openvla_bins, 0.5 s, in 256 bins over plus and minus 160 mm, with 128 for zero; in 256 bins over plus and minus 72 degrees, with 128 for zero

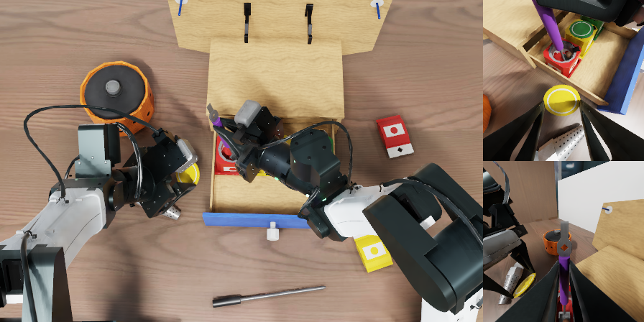R -32 -57 847, -81 -48 33, 57 -78 27, 14. L -104 26 894, 61 -10 79, 54 78 -31, 51. Camera 915, -2 -35 -94

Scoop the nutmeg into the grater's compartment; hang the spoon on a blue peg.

120 125 130 124 134 125 0 128 128 128 128 128 128 132
